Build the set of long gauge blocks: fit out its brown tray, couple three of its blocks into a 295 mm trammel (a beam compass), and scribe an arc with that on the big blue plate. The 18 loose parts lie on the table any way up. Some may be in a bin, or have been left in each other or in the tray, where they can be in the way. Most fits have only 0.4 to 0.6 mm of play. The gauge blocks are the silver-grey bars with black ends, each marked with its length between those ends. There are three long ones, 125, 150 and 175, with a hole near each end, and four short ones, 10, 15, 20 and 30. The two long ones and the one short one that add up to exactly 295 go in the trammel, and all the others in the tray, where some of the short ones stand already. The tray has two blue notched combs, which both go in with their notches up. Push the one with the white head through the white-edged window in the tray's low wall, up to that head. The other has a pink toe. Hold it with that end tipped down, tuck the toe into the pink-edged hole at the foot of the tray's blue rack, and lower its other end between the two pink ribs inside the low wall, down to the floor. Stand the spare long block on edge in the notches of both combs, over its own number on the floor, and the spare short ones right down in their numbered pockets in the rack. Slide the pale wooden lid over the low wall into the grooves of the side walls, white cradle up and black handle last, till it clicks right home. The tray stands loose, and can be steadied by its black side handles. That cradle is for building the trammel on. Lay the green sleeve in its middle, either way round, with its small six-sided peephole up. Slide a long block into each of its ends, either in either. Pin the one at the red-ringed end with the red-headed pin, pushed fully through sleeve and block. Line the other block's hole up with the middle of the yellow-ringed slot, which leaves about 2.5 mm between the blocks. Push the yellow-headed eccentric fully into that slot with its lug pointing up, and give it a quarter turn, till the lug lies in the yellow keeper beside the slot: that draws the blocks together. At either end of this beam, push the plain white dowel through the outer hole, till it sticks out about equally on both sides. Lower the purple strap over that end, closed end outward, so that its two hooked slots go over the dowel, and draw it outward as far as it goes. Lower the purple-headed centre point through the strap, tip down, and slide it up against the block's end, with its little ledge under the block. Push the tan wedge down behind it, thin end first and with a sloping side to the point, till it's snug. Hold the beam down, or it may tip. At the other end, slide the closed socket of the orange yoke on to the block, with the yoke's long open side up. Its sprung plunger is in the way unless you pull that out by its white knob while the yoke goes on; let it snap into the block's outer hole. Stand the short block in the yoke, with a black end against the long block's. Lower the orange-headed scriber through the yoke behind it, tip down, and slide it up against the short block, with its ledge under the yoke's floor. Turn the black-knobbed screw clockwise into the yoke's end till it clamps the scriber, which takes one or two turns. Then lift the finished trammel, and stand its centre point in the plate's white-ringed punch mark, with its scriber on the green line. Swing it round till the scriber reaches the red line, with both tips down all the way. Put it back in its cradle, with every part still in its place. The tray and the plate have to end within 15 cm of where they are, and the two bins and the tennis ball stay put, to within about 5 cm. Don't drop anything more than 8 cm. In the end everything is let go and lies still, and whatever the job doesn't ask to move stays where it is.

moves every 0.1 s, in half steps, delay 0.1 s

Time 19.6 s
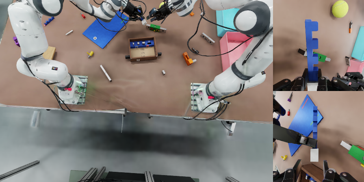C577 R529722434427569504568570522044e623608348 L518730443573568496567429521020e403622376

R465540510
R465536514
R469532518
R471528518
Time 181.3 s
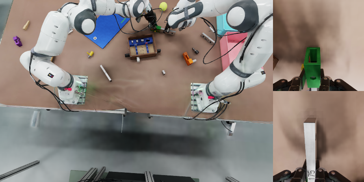C577 R566757434476597507473501404014e624615356 L547751439549586486526501597029e431651376

R548496491 L491500511
R548496491 L491500511
R546496491 L490500509
R546496491 L490500509
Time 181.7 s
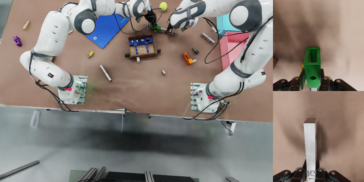C577 R570757433476597507473500404014e626614355 L547751440549586486526501597029e431651376

R548496491 L490500509
R546490491 L492500508
R538484492 L492500506
R528468494 L494500504
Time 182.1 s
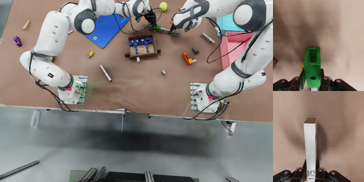C577 R577756431477597507472500404014e629611354 L546751440549586486526501597029e430651376

R522454497 L496500502
R518438497 L496500502
R518428495 L496500502
R514444497 L496500502
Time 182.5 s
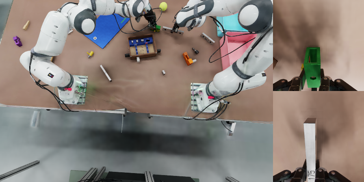C577 R580751430477597508472501404014e631608350 L546751440549586486525501597029e430651376

R508464498 L496500502
R504486500 L496500502
R500500500498496504490 L496500502
R500504504498496504490 L496500502
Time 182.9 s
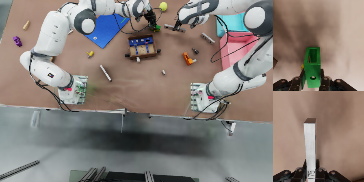C577 R582744429477597508472501404014e632604345 L546751440549586486525501597029e430651376

R498504506498496506490 L496500502
R498502508 L496500502
R498504508 L496500502
R496504508 L496500502
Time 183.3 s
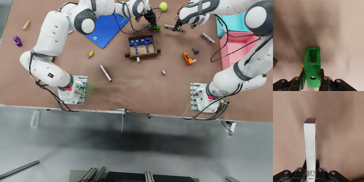C577 R582744429475597507474500404014e633604345 L546751440549586486525501597029e430651376

R494504506 L496500502
R492504506 L496500502
R492504506 L496500502
R494502508 L496500502
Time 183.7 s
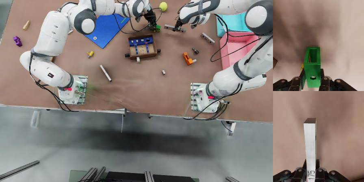C577 R582745429474596507474500403014e633604345 L546751440549586486525501597029e430651376

R498502506 L496500502
L496500502
L496500502
L496500502
